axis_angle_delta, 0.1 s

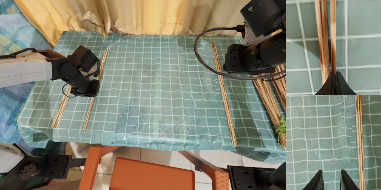R 312 -238 223, 45 -3 -89, -4 -100 1, 22. L 294 254 28, 11 -1 -99, -4 -100 0, 3. Camera 52 1 542, 43 5 -90, 6 -100 -3

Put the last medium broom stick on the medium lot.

right gripper: 2.2
left position: -0.1 0.1 -0.5; rotation: 0.41 0.91 0.10 0.8; gripper: 0.0
